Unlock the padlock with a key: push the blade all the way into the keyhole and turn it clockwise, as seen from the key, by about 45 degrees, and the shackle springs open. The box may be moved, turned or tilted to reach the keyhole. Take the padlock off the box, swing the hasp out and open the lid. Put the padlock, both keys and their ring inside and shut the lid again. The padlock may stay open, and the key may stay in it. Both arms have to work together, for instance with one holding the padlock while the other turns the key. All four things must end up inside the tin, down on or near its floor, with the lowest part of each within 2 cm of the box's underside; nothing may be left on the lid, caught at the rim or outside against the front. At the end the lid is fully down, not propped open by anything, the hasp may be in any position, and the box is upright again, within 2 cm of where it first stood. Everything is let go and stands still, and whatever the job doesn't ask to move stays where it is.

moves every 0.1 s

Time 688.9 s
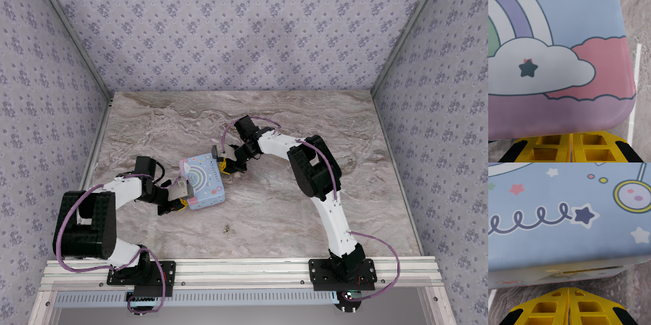C560 R480736377429568483479502598000 L452735344560579512521498402000

L499500501
hold
R499499501
R499499501
R499499501
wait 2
R513495496501499499514 L485498498500500498514
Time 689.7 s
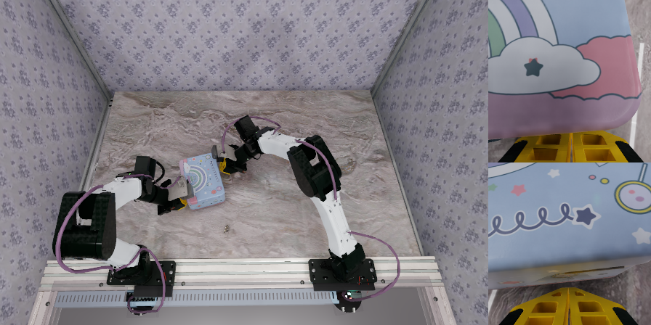C560 R480735377429568483479502598002 L451735345560579513521500402001

R526492491502498497505 L471495497501499495506
R526492490502498497500 L473495496501499495500
R532488481503497495500 L477494494501502490504
R531481475505494494506 L481494494501505486509
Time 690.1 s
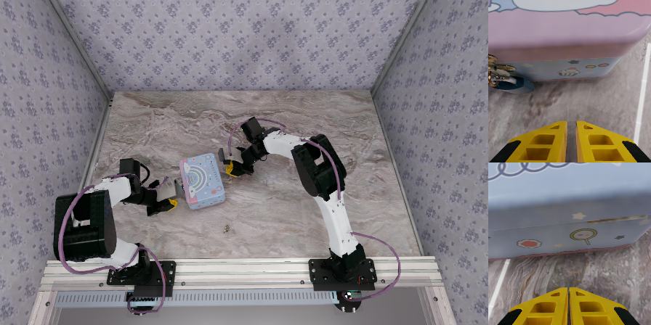C560 R487737374432570481477504597001 L442735345560578517526501403009

R531480472506494493506 L479494496501503485505
R530482468507493491507 L484493500503504483510
R530487463507492489506 L491492503505504481511
R530491458506492488500 L492492505505503479506
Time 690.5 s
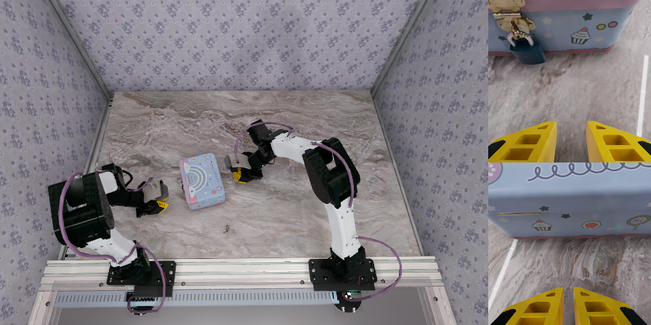C560 R495732366437575480471501596007 L434736345569570519527500404021

R524492454506491487500 L501492510505502478510
R518492450507490486500 L510491514505501478510
R512492450507490486500 L516490516505501478505
R508493451507491486506 L521490521504499478511
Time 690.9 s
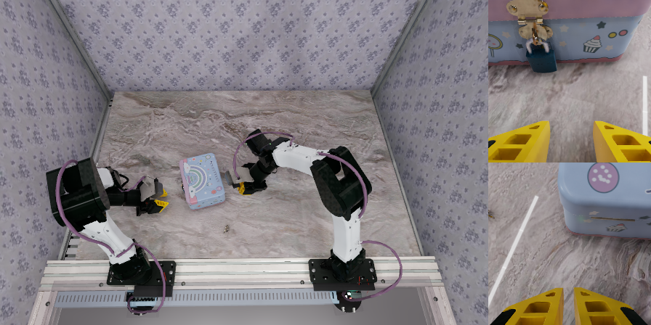C560 R498730352447582478461500592008 L435736348579557521526499403033

R505494453506493486506 L525491527505498478510
R504495456506494486500 L526492530505497479505
R506497468504497489500 L517493526504496483500
R506497474504499490500 L508493519502496487500
